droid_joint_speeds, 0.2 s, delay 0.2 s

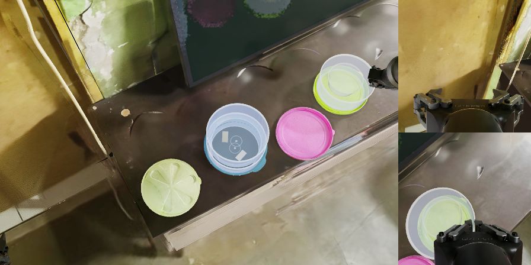R joints 24 12 -104 82 137 -17 26, 412 -614 62, 30 -18 -94, -64 -76 -6, 5. L joints 116 -43 -60 -125 -50 33 5, 419 346 228, 78 -21 -58, -26 -97 0, 102. Camera 108 32 1093, 34 -17 -92, -44 -90 0

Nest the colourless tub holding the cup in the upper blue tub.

[0.26, -0.22, 0.08, 0.20, -0.08, -0.21, 0.26, 1.00, 0.00, 0.00, 0.00, 0.00, 0.00, 0.00, 0.00, 0.00]
